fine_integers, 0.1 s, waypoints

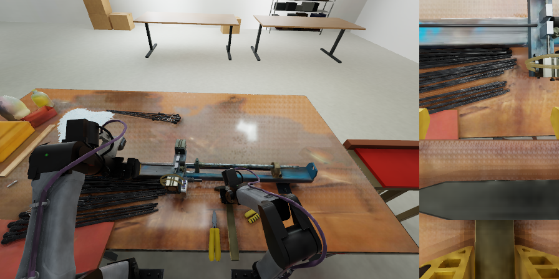R 322 -136 14, 37 4 -93, 3 -100 -3, 28. L 273 265 319, 49 -2 -87, -2 -100 2, 93. Camera -48 -24 799, 70 -2 -72, 0 -100 3
32212,-13636,1443,-30471,-401,-5824,2776,27303,26509,31913,30203,-192,7914,9300

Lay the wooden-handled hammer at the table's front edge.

32473,-14540,1797,-30851,77,-6168,0,27295,26499,31925,30198,-194,7918,9300
